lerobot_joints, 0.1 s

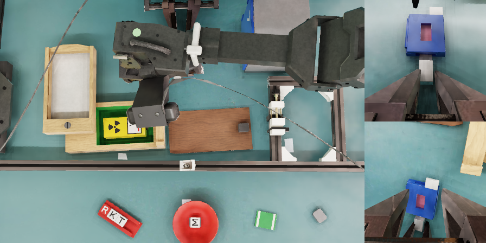R joints -6 54 -48 -3 103 -99, 67 39 48, 2 -34 -94, -3 94 -34, 34. L joints 37 59 -28 -45 100 135, 158 26 13, -85 -3 -53, -3 100 -1, 13. Camera -162 14 804, 18 1 -98, 1 -100 -1
{"right_j1.pos": -6.2, "right_j2.pos": 54.1, "right_j3.pos": -47.6, "right_j4.pos": -3.0, "right_j5.pos": 102.6, "right_j6.pos": -98.6, "right_grip.pos": 50, "left_j1.pos": 37.2, "left_j2.pos": 58.6, "left_j3.pos": -28.4, "left_j4.pos": -45.0, "left_j5.pos": 99.6, "left_j6.pos": 134.9, "left_grip.pos": 20}

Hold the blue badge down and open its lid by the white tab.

{"right_j1.pos": -6.2, "right_j2.pos": 54.1, "right_j3.pos": -47.6, "right_j4.pos": -3.0, "right_j5.pos": 102.7, "right_j6.pos": -98.6, "right_grip.pos": 51, "left_j1.pos": 37.1, "left_j2.pos": 59.0, "left_j3.pos": -28.2, "left_j4.pos": -44.9, "left_j5.pos": 99.4, "left_j6.pos": 134.8, "left_grip.pos": 0}
